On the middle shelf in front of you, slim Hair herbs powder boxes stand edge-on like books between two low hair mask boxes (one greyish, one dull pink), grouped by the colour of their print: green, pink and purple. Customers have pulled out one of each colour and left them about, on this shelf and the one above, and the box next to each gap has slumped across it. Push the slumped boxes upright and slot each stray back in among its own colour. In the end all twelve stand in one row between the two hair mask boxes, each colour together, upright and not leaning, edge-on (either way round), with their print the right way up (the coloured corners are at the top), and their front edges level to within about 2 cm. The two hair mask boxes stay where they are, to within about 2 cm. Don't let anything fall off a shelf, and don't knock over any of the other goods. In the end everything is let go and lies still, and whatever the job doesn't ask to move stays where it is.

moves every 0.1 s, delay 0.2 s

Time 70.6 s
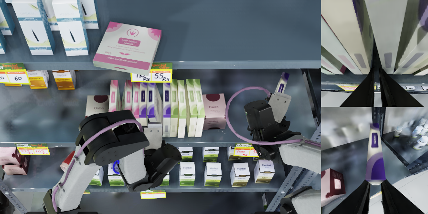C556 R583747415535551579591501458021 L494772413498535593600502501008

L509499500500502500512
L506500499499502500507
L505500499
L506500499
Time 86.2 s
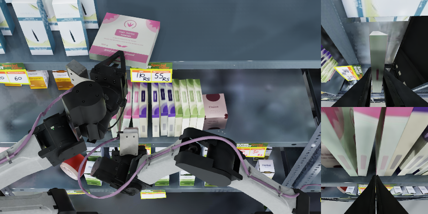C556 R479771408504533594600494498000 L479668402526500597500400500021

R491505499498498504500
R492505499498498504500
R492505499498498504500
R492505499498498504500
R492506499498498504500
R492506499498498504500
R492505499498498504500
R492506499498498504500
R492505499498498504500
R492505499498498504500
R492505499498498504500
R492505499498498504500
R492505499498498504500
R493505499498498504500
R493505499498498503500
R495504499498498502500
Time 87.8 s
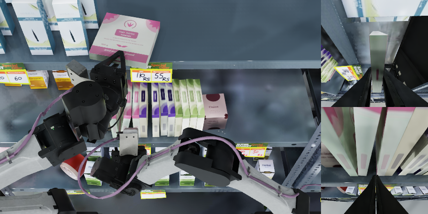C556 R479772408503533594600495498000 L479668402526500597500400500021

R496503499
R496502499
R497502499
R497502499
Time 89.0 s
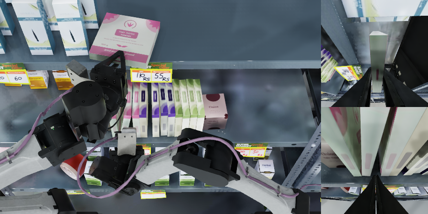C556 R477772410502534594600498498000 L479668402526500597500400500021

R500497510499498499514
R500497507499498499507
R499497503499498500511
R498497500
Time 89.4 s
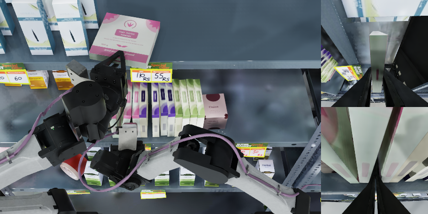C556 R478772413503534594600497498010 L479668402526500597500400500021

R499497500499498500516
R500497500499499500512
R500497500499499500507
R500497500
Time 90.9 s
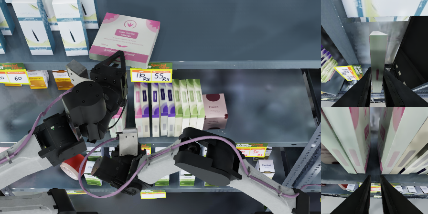C556 R478771405500537593600495502020 L479668402526500597500400500021

R520451480493497513506
R520456479492496513506
R521462477491495511500
R515472481492496509500
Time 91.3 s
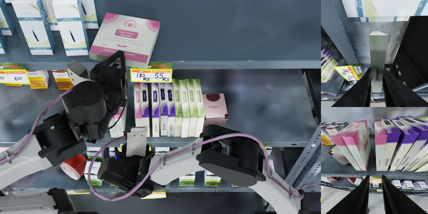C556 R484756399492542591600507505028 L479668402526500597500400500021

R514471480491495509506
R516470479490495509506
R520466477489494509500
R516469481491495508500
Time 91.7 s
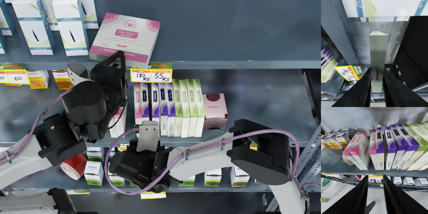C556 R489746394484548586598517508033 L479668402526500597500400500021

R515469482491495508505 L505500495501503497490
R516472482490494507505 L510500489502506494490
R519469480489494507500 L514500485502509491490
R517472483491495506500 L512504488502507493490
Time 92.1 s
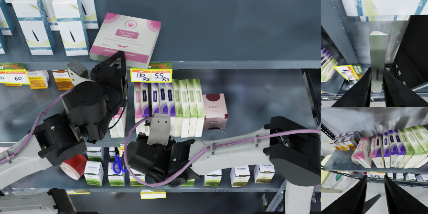C556 R493734390475553581596527511037 L481667401528499596498400499021

R516471484490495507505 L507504490502508492490
R516471485490495506505 L505502490503509490490
R517465484489494507500 L506502488503512489490
R514465487491495508500 L507501490502511491490
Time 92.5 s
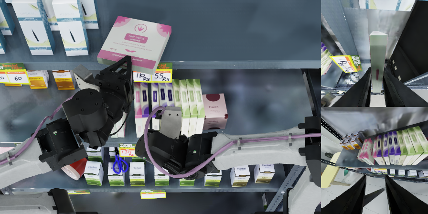C556 R497725386467557575593535514042 L484668397535495594491400498021

R514461489490495509505 L507501491503512490490
R515461489489494509505 L505501491503512489490
R516458487488493509500 L505505490503514490490
R514464488491494508500 L504503492503512492490
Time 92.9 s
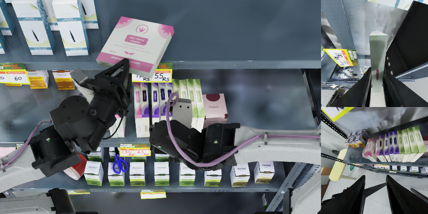C556 R501714383459561568589543515046 L484666394543487589479402495021

R514463486491494508505 L504500490503512490490
R515464485490493508505 L505500489504513489490
R517459485488492509500 L504502488504514488490
R515463487490493509500 L503501490503512490490
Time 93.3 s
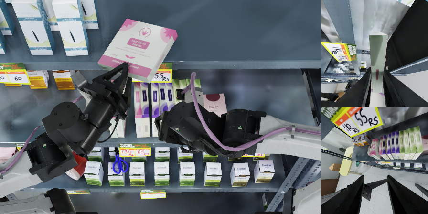C556 R504702381450563560584551516050 L484666391550480584471405495021

R515462486490493510505 L502498488504513489490
R514463484489492510505 L502497487504514488490
R514459484489491511500 L501499486505514488490
R512464486491493510500 L502499488504513490490
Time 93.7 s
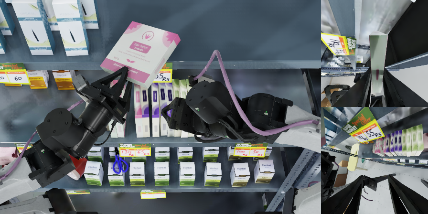C556 R508691379442563551578560515055 L484666389556473578461408496021

R511462486490492511506 L503498490503510493490
R509461486489492511506 L502498493502506495490
R508456488488492513500 L502500495502504497490
R503455491488492514500 L501502496501503498490
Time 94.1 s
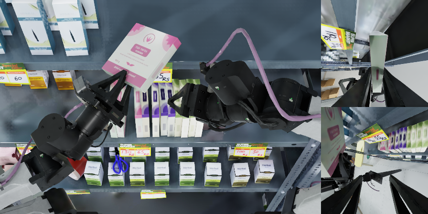C556 R512678378433560543571570513060 L484666387560467573454411497021

R499462494488492513500 L501503497
R496470495488493511500 L501503497
R496476494490493510500 L501504498
R497482492492494508500 L502504498
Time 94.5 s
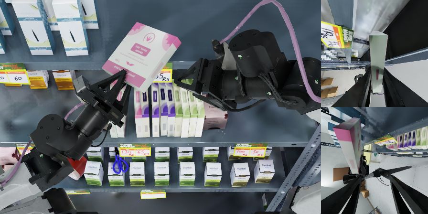C556 R513664379424554536560580508060 L484665386560466572453412497021

R498483493493495507500 L502504498
R497484495494496507500 L501504498
R497484497495497506500 L501504498
R498487498496497506500 L501504498
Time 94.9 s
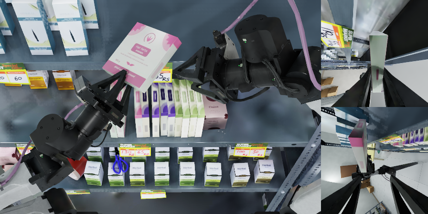C556 R512659379419551530555583505060 L484665386560466572453412497021

R498486497496497506500 L501504498
R499486498497498506500 L501504498
R498485498497498506500 L501503498
R498487497497498505500
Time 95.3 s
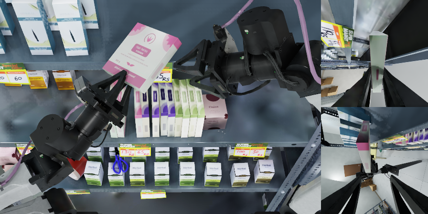C556 R512657380418549528552585502060 L484666386561466571453412498021

R498490497498498504500
R499493496498498503500
R500495496499498502500
R500495496
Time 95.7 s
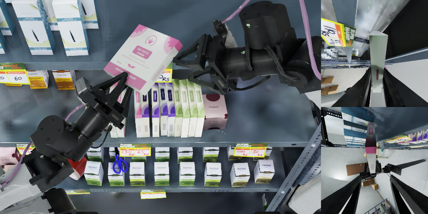C556 R511655381416548526550587501060 L484666386562465571453412498021

R500494496
R499494496
R499494497
R499494497
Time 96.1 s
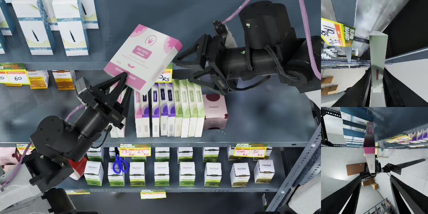C556 R511655381416548526550587501060 L484666386561465571453412498021

R499494497
R500494496
R500494496
R500494496
R500494496
R500494496
R500494496
R500494496
R500494497
R500494497
R500495498
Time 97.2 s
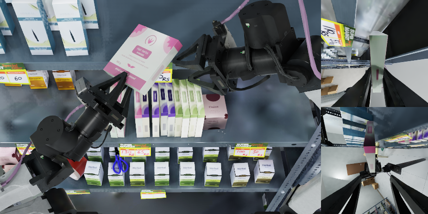C556 R511655380416548525550587501060 L484666386561465571453412497021

R500496499
R500497499
R500497499
R500497499
R500497499
R500497499
R500498499
R500498499
R493497506501498503500
R486496513502495504500
R482498521502496504500
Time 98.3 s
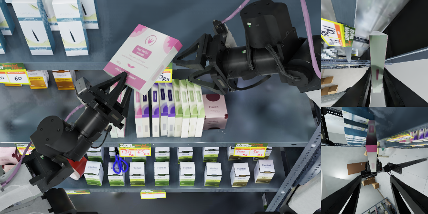C556 R511654380415547524549587501060 L484666386561465571453412497021

R480501524502496503500
R484500518503497503500
R487497514504498503500
R489494511505499503500
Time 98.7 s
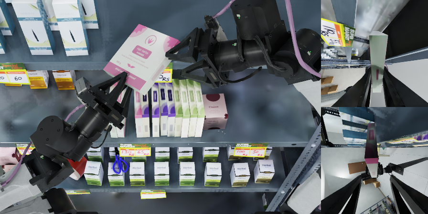C556 R506656386415547522548588499060 L484666386561465571453412497021

R490496512504499502500
R492497511504499502500
R492498510504499501494
R493498509504499501494
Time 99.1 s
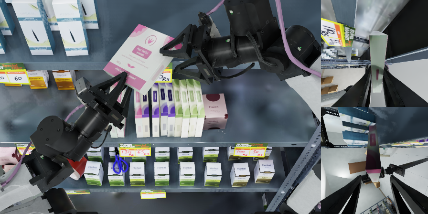C556 R504656389414546522547588499060 L484666386561465571453412497021

R491499509504499501500
R491501510503499501500
R492500509503499501500
R494499507503499501484
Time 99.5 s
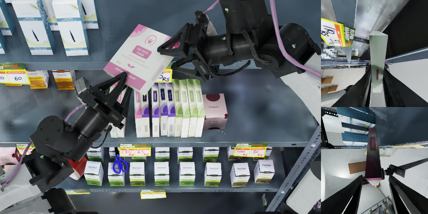C556 R503657390414546522547588499055 L484666386561465571453412497021

R496499505503499501484
R497497504503499501463
R497497503503499501471
R497497503503499501485
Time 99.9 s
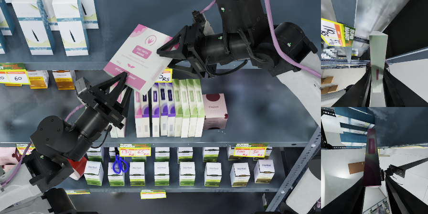C556 R502658391414547522548588499026 L484666386561465571453412498021

R498499504502500501490
R498499504502500501490
R498499504502500501490
R498499504
R498499504
R498499504
R498499503
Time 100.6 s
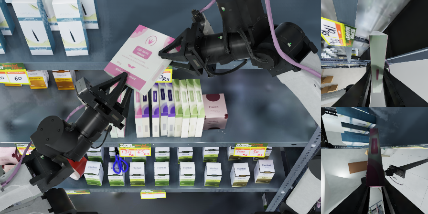C556 R502657391414546521547588501021 L484666386562465571452412498021

R498500503
R499500503
R499500503
R499500503
R499500503
R499500503
R499500503
R499500503
R499500502
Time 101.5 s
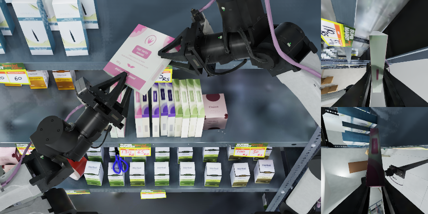C556 R502657391413545521547588502021 L484666386561465571453412497021

hold
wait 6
L501500500500501500523
L501500500500501500523
L501501500500501500516
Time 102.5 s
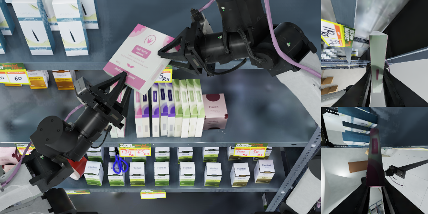C556 R501657392413545521546589502021 L484666386561465571453412497026

R500498498 L501502501
R500498497 L501503501
R500498497 L501503501
R500498497 L494508493
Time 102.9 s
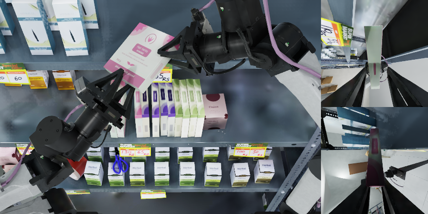C556 R501658393414545523547588501021 L484665385561463570452412497042

R500498497 L486512485
R500498497 L476514478
R501499497 L472517477498498503500
R509504493506500496490 L474505488498496504500
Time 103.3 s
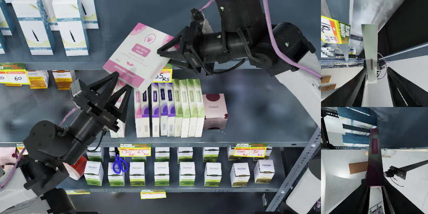C556 R501657392413545523546589501021 L480664380562459567448414496042

R517507488510500493490 L480497500498494506500
R522509485513501492490 L487492508497494507500
R529508477516500491490 L489486506498496504500
R532510470519499489490 L496487504498499504500
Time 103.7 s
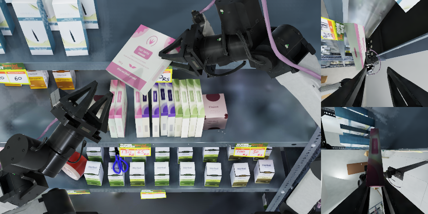C556 R504661392416548526551586504021 L470659375557456569446416491042

R528508474517499490490 L504496505497501505500
R523514474515498488490 L508504505496502505500
R519522474513498486490 L510510504495503505500
R517532471511497483490 L510511503495503504500
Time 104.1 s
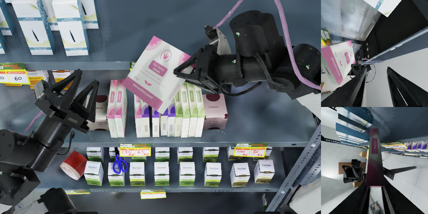C556 R511662383419549531556581519021 L466652376555454570446417487042

R513539473509498481490 L508509504496502504500
R510540478508500481490 L507508504496501503500
R506543482507502481490 L507508503496501503500
R507534490505503485490 L506508504496501503500
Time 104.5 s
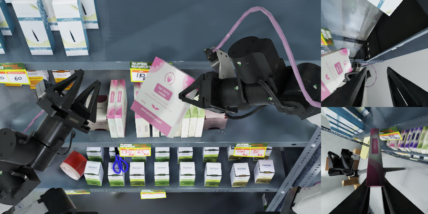C556 R512672372425558530566569530021 L467653376556455570447416489042

R505535496505506486490 L505508505496500503500
R502535499505508487490 L505508505496500503500
R498542499505510485490 L505507504496500503500
R497534499504508489490 L505507504496500503500
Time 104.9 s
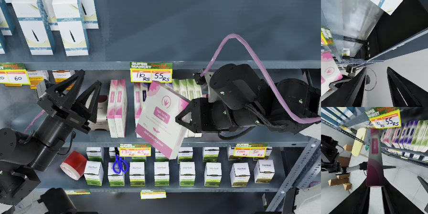C556 R512684368434568533575557534021 L467653375557455569447416489042

R495534505506511490490 L505507505496500503500
R495536508507512491490 L505508505496500503500
R492539509508514490490 L505508505496500503500
R493533507507511491490 L505508505496500503500
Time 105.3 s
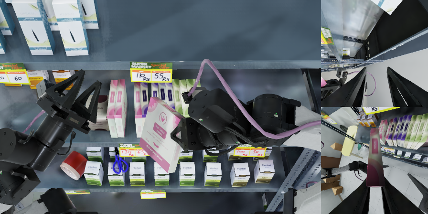C556 R509696366444574539583546532021 L467653375557455569447416489042

R494532510508513492490 L505508505496500503500
R495532512510514493490 L505508505496500503500
R495538512511515492490 L505508505496500503500
R497532511510513492490 L505508505496500503500
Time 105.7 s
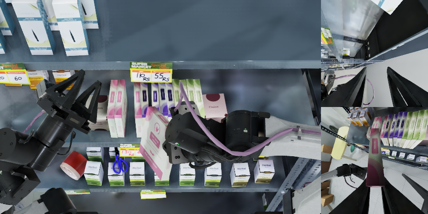C556 R505708366455576546589536528021 L467653375557455569447416489042

R497532513511514492490 L504507504497500502500
R496530515513514493490 L503505503
R494535516514515492490 L501502501
R499528513512512493490
